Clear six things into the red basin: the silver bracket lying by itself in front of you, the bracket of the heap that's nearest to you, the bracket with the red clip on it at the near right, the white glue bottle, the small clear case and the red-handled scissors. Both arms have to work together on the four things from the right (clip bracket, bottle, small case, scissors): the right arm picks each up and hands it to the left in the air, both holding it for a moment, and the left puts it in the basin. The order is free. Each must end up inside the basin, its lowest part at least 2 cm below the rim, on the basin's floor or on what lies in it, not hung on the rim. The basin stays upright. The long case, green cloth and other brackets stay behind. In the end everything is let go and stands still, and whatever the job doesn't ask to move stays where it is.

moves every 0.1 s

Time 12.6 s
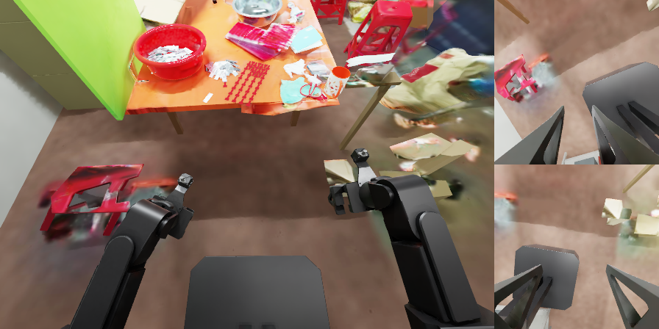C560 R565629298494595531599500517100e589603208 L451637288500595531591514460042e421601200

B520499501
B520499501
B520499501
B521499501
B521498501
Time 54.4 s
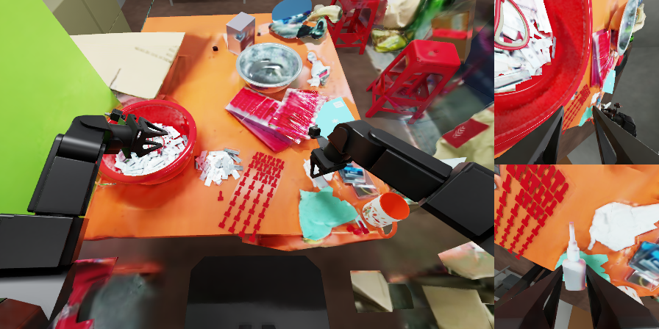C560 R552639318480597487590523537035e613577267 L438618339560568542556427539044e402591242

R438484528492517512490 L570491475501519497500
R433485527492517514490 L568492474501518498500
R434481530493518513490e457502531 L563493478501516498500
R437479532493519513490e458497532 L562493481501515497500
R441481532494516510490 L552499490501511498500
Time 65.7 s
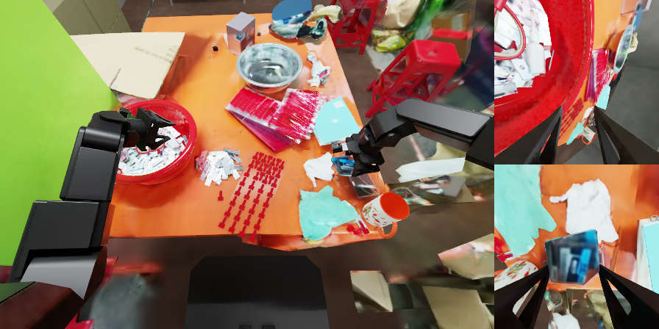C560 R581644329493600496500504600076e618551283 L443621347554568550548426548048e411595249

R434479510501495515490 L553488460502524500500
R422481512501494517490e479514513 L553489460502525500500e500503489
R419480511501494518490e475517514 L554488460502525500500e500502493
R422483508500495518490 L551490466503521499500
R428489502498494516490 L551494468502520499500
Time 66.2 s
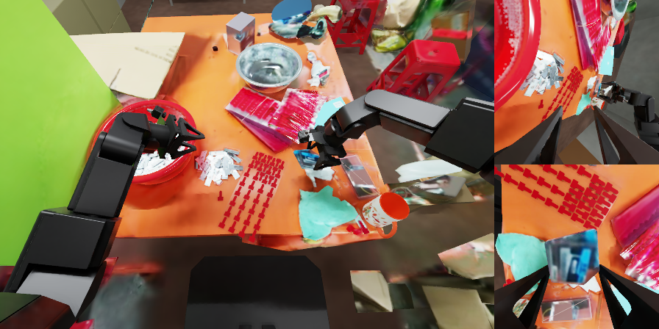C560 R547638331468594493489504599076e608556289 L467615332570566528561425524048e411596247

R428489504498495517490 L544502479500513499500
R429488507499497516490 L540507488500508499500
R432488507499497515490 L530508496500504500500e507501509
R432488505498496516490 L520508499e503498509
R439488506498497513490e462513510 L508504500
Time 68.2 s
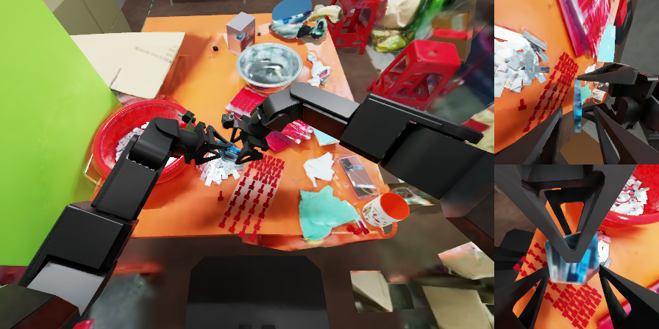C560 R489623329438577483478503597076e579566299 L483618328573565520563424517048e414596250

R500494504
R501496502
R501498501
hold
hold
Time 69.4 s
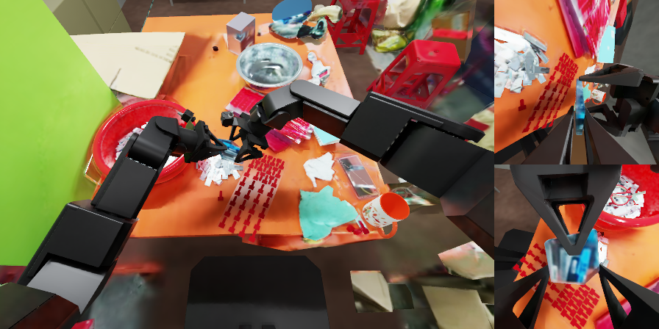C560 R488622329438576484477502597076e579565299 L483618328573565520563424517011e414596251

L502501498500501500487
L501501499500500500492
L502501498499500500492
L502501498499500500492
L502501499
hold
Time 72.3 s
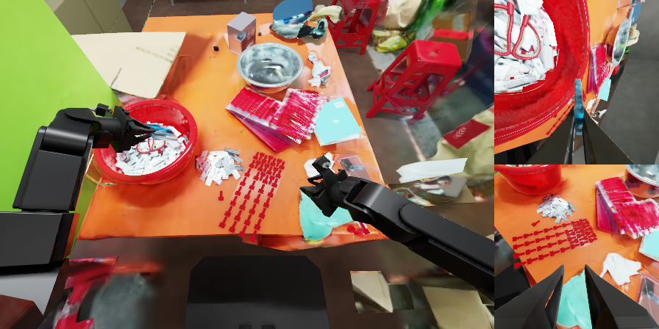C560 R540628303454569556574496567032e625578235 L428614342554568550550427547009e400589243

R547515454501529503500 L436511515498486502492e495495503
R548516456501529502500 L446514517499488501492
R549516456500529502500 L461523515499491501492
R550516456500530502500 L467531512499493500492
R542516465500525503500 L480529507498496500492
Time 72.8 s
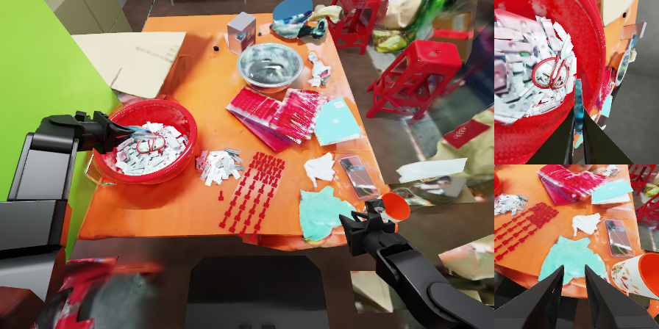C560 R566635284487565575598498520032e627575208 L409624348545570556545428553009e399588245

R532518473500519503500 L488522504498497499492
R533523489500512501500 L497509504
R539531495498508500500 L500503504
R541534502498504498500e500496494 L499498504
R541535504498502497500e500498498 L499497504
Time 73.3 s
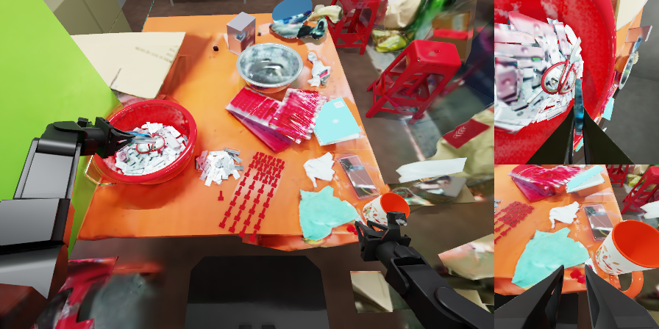C560 R580645283494562578600502505032e626573200 L407628348545570556543429555009e400588246

R531531503498502497500 L500497503
R519526502498501497500 L500498503
R507512505 L500498502
R501506503 L500499502
R497503499
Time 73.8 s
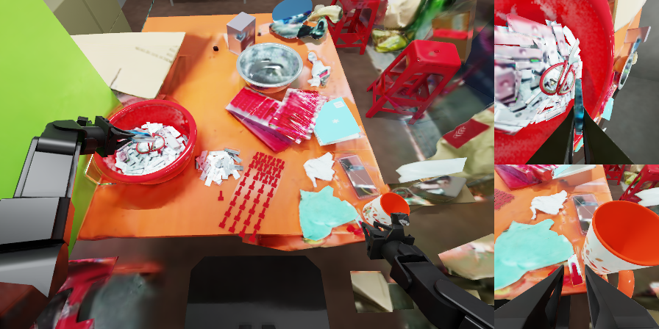C560 R588652284497564577600499504032e626574201 L407628349545570556543428555009e400588247

R496503499
R496503499
R496503499
R498502500
hold
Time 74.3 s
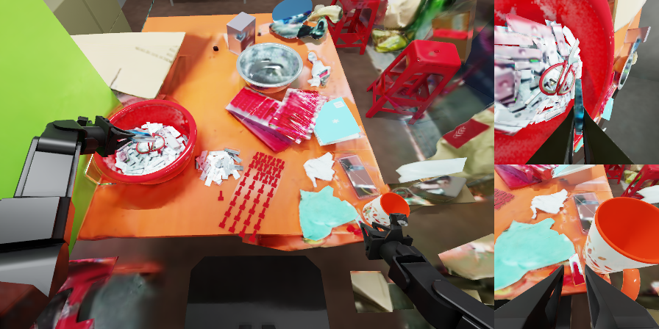C560 R587653284497564577600500504032e626575201 L407628349545570556543428555009e400588247

hold
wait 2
R500503502500502500500 L500505500
R501506505499503500500 L499512499
R500508504 L500518498
R502508502 L499520498
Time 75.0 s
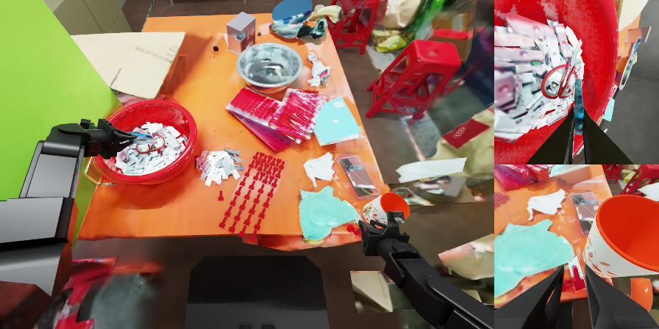C560 R588655286499564577600500501032e624577202 L407632350545569557543428554009e401589247

R502509498 L500517498
R500509498 L499514498
R499506499 L500506500
R499503499 L500503500
R499501498
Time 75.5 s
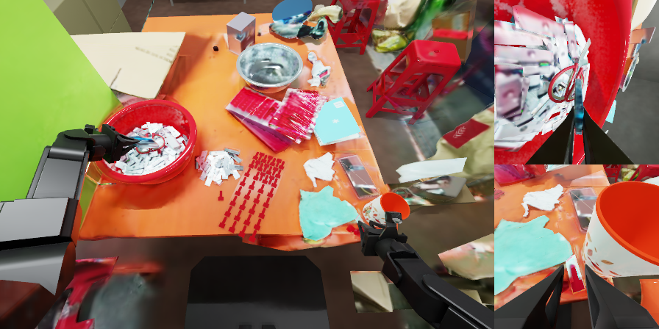C560 R588657286500564577600500501032e623578202 L406636349544569557542428555009e402589247

R499501498
R499501498
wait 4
R500501499
hold
hold
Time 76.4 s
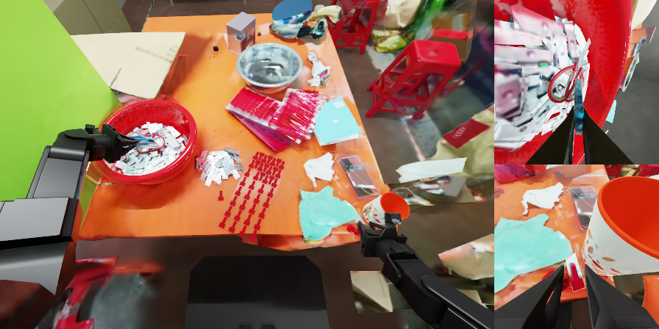C560 R588658285500565576600499501032e623578202 L407636349544569557543428555009e402589248

hold
R499506500
R499508500
R500507500
R501503501
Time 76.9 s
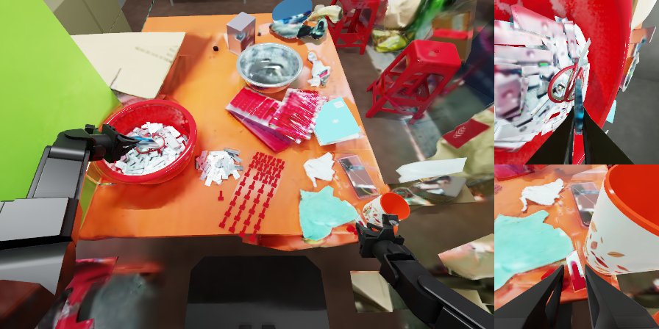C560 R588660285499565576600500501032e622579202 L407636349544569557543428555009e402589248

R502503501
R502503501
R502502501
R502502501
R502502501
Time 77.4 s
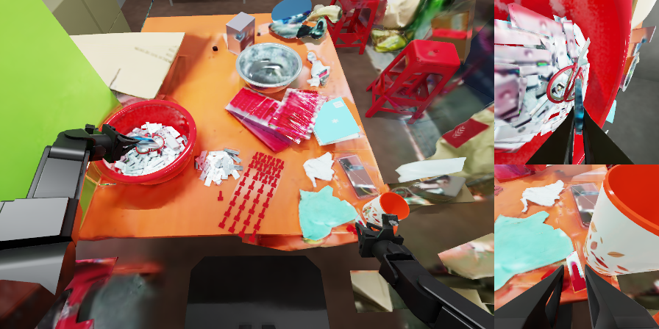C560 R587660285499564577600500501032e622579203 L407636349544569557543428555009e402589248

R502502501
R502502500500501499495
R502502500500501499495
R501502500500500500494
R502502500499500500494
R502502500499500499494
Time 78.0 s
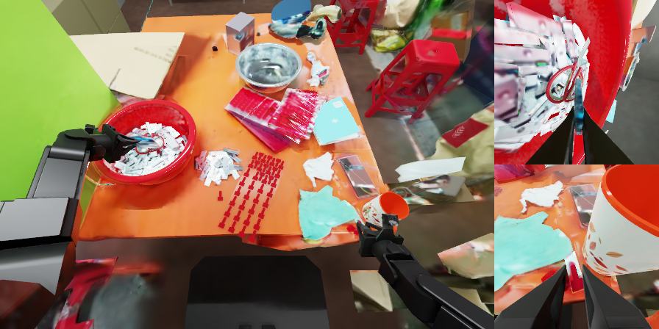C560 R588660286499563577600500501024e622580203 L407636349544569557543428555009e402589248

R502501499499500499494
R502501499499500500494
R502502499499500500495
R502501499499500499495
R502501499499500499507
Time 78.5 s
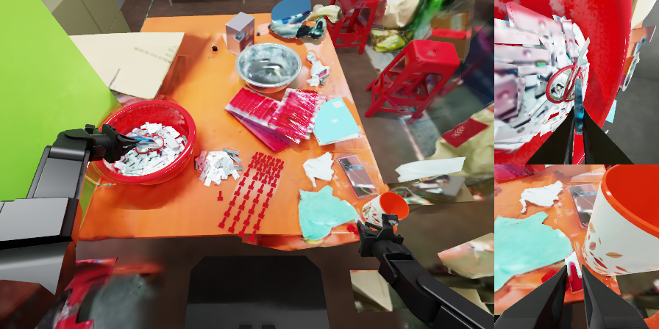C560 R588660286499563577600500501023e622580203 L407636349544569557543428555009e402589248

R502500499
R502499499
R502498499
R500500500
hold
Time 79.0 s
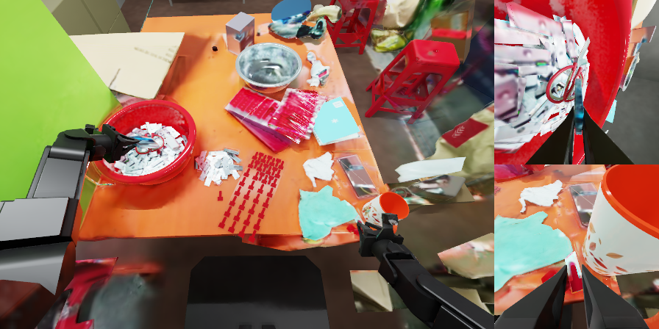C560 R588660286500564577600500500023e622580203 L407636349544569557543428555009e402589248

R500499500
R500498499
R500497499
R500497499
R499497499
R500497499
R500498499
R501498499
R501498499
hold
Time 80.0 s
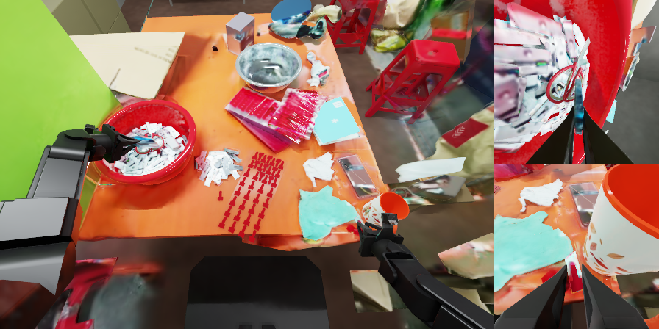C560 R587660286500564576600500501022e622580203 L407636349544569557543428555009e402589248

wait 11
L500499500500500500534
L500499500500500500534
L500499500500500500527
L500499500500500500507
hold
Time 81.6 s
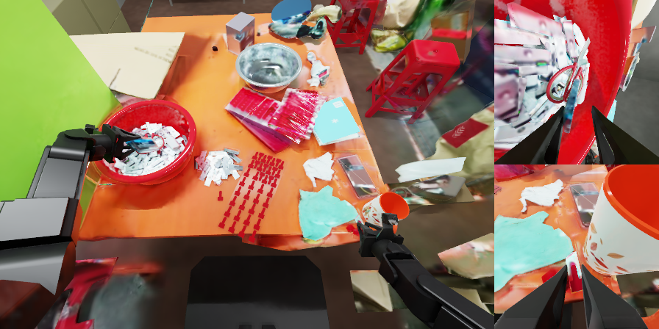C560 R587660285500564576600500501022e622579203 L407636349544569557543428555041e402589247

hold
hold
L498493498
L497487496
R500496500 L498474491
R500492500 L497463487
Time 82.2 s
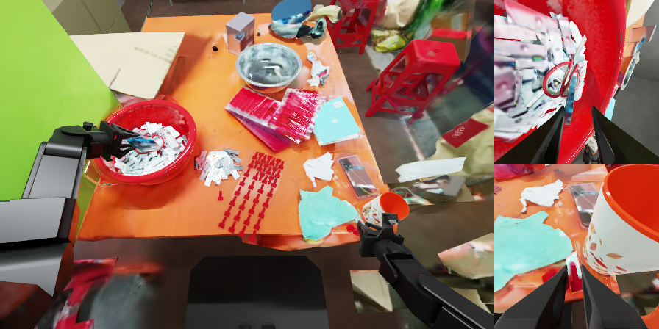C560 R587659285500565576600499501022e622579202 L407631348545570555542429556041e401589246

R501492496 L508467485502502501500
R501494493 L523475487502504501500
R503495490 L545483484502510500500
R504494492 L560488481502515499500
R501482497 L571493478501519498500
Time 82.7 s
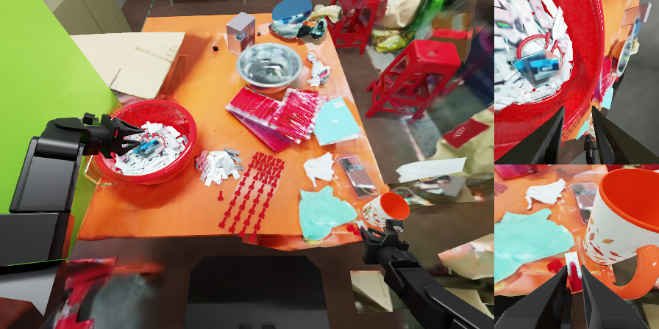C560 R588657280500566575600499501021e624576200 L422620342552569551549427548041e400590241

R497472502 L571494477501519498500
R477464510 L568492478501518498500e513510497
R462464516503500502500 L568492477501519498500
R441464521503499506500 L569492477502519497500
R427465526503497508500 L567492477502519498500
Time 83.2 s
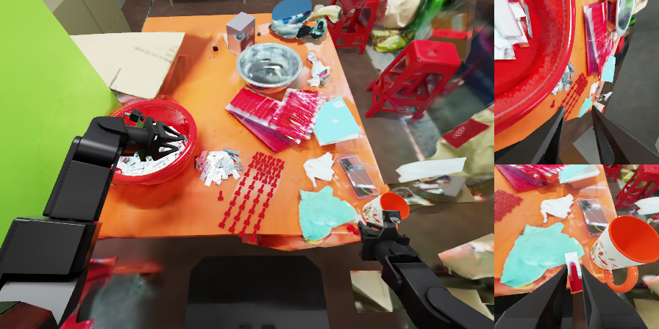C560 R577644283501567574600496502021e623577201 L454617332567567533559425530041e406594243

R421469536506491513500e474534520 L563493480501516498500
R426476539506485516500e480527526 L561494484501515498500
R436486541505481517500 L552497493502511498500e512502517
R437489544506478519500 L543501500502507499500e512501517
R441493547506478517500 L529505500500504500500
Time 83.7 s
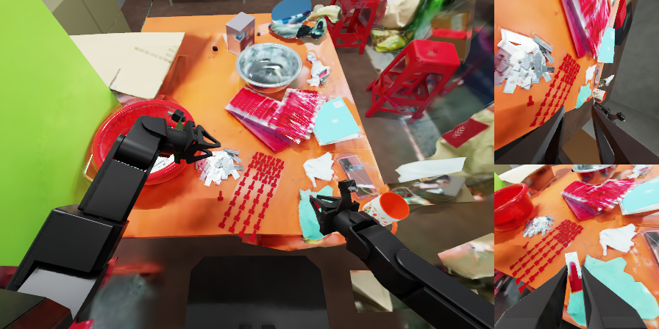C560 R542634299458555572590523536021e617587216 L479616327573565521563424517041e412596248

R441496546505479517500 L522507502
R439496546505479518500 L511506502
R439497546504478517500 L503504501
R440498547504478516500
R441498548504479516500e454511570
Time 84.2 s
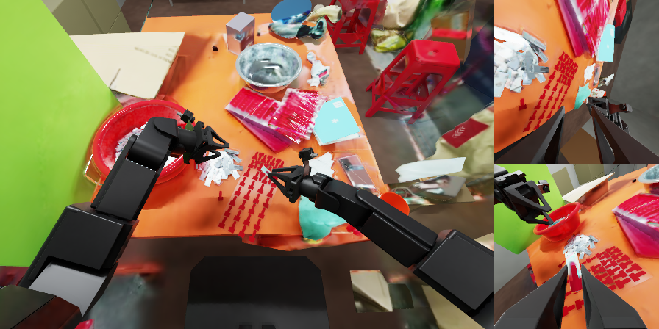C560 R515629315420531551560541569021e609592241 L483618328574565520562424516041e414597250

R449499540502484513500e454508560
R456499534500489510500
R463492517500492505500
R465484511500497502500 Le496496502
R465475500500498503500 Le495496502
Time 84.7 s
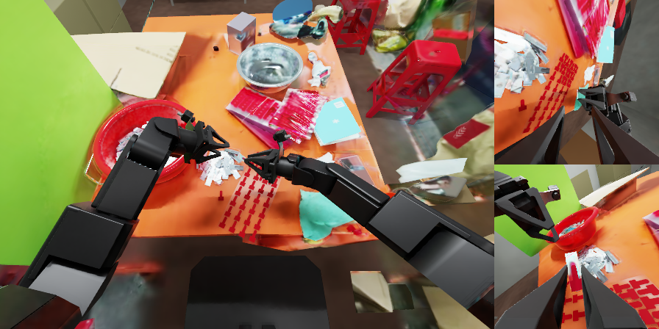C560 R496628327409520535540546579021e594594260 L483618328574564520562423517041e414597250

R462468495501498504500
R467470495502498505500 L497500500
R474475495502498504500 L498500500
R483486497
R486490497500498503500
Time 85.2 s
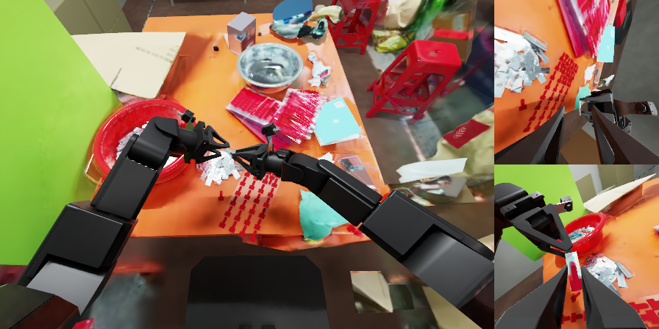C560 R489620326408518535539545580021e591596261 L483618328574565520563424517041e414596250

R488493498500498503500
R489494499
R489494499
R489494499
R491495500
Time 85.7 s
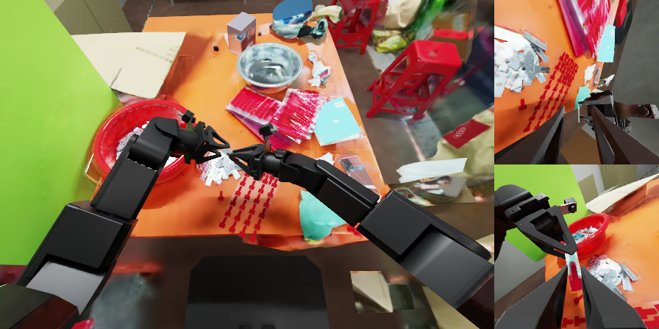C560 R487619325407516534537546581021e590596261 L483618328574565520562424517041e414596250

R496498500
R500499502
R500499502
R500499502
R500498502
R500498502
R500498502
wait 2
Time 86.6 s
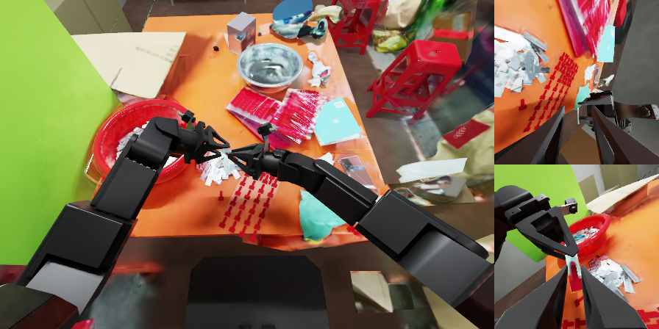C560 R486619325407516533537546581021e589596261 L483618328574565520562424517041e414596251

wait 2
L501497500
L503495501
L503496501500500500460
L503497501501500500460
L503498499501500499473
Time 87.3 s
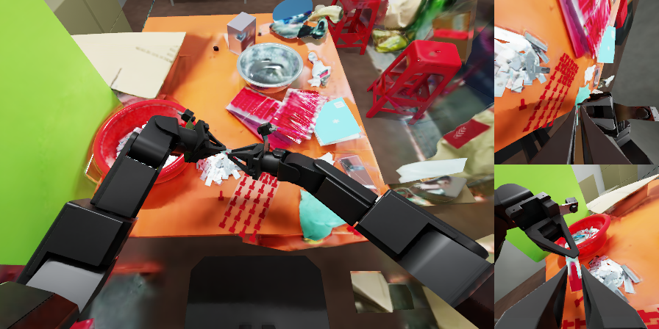C560 R486619325407516533537546581021e589596261 L483618329573565520563424518006e414596251

L503498498500501499494
R500500499500500500507 L503498498
L503498499
L502499499
hold
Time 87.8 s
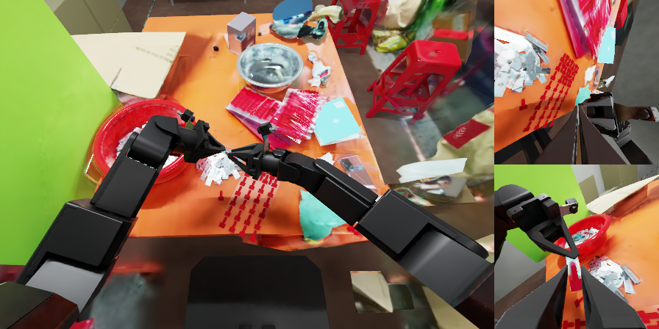C560 R486618325407515533537546581020e589596261 L483618329573565520563424518002e414596251

hold
hold
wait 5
R500500500499500500522
R500500500499500500522
R500499500500500500514
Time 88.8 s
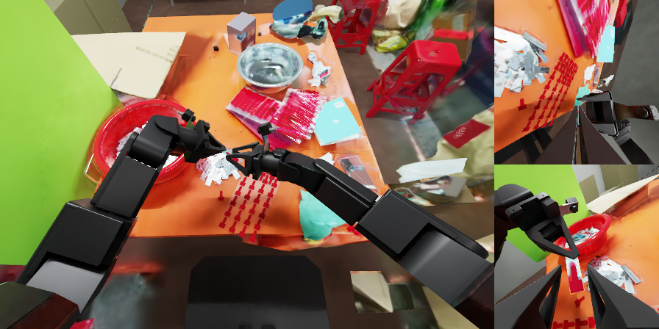C560 R486618325407515533536546581041e589596261 L483617328574565520562424517001e414596251

hold
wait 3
R507499498
R513498495
R532495490 L493496502500497501499
R551496485 L487493503500495501499
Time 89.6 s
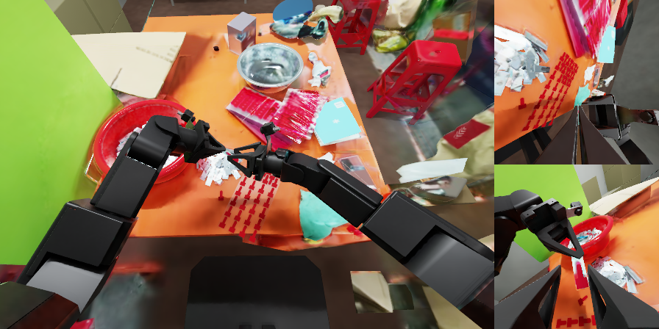C560 R490616322406514532534547581041e593595259 L483617328573565520562424519001e413596251

R564498483499502498500 L471488508501490501499
R562494484 L453486514500485502499
R543492488 L437493519499481503499
R530494493 L433499524499479503499
R516495497 L433508526498479502499
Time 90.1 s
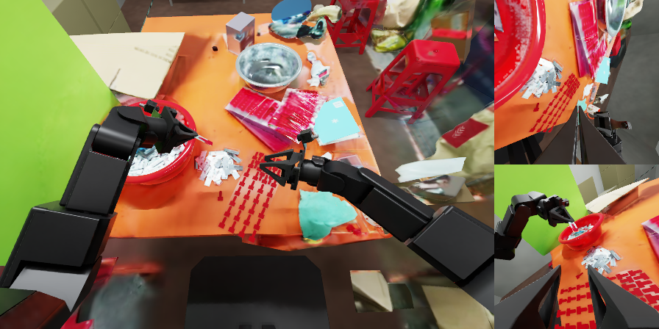C560 R509615316407516532536547581041e608590251 L461611338563566540557425534001e409594248

R511498499 L431516527497479502499
R509500501 L430521528496479502499
R509500501 L431520529497479502499
R509500501 L444528526498483501499e504500507
R509500501 L456535522498488501499e508502508
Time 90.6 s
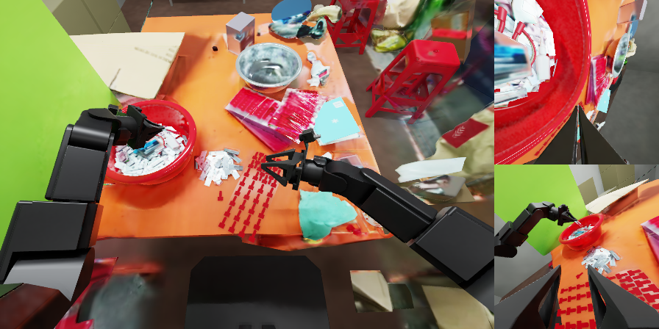C560 R510614316407515533536547581041e609589250 L432621351546569556546427550001e408593248

R508500500 L473553513496492499499
R504500500 L488563508496496498499
L493555502496497499499
L494542500496498499499
L496525501
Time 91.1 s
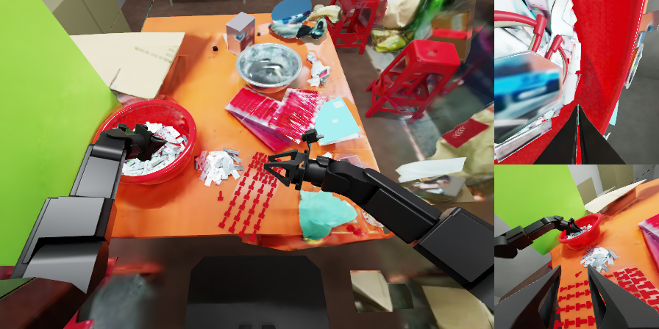C560 R511615316407516533537547580041e610589249 L427642354544569557544428554001e412595250

L496518502
L499510502
L500505501
L499502501499499500521
L499502501499499500521
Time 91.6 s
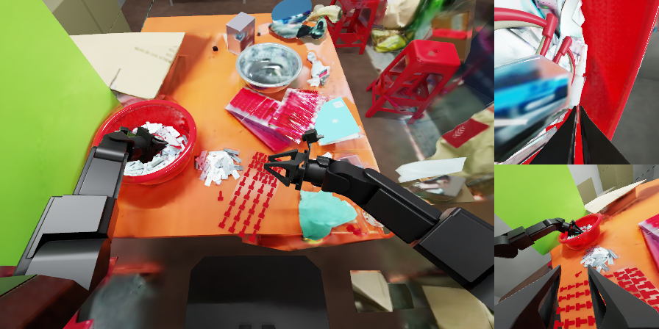C560 R511615316407516533537547580041e610589249 L427645354544569557543428554013e412595251

L499501501499499500516
hold
hold
hold
hold
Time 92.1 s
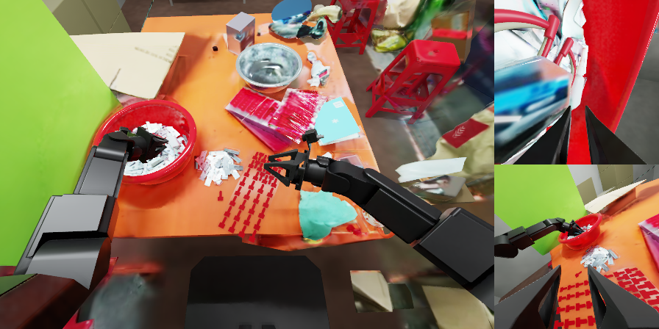C560 R511615316407516533537547580041e610589249 L426645354544570557543428555021e412595252

L499495498
L498490496
L496476493
L494464490
L495453487503501501500
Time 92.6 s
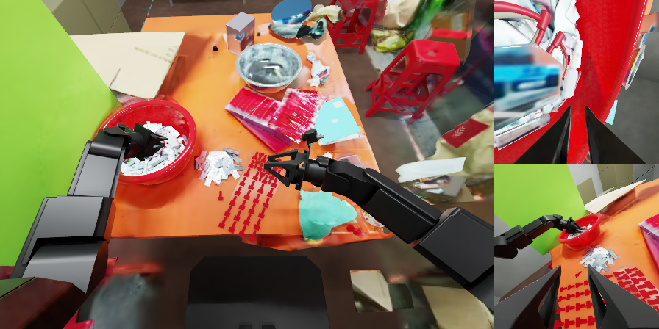C560 R511615316407516533537547580041e610589249 L427638352544571555542429557021e411595250

L498446486503501502500
L506445489504501502500
L508449490504501502500e496499493
L505465491503501501500
L502477493
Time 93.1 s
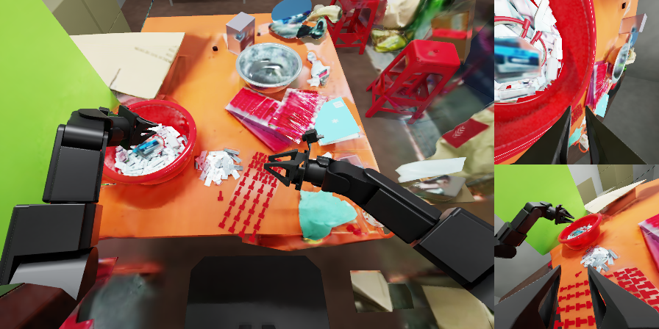C560 R511615316407516533537547580041e610589249 L430617348544569557542428556021e408594247

L500491494
L498496495
L497499495
L496500495
L496500495
L496500495
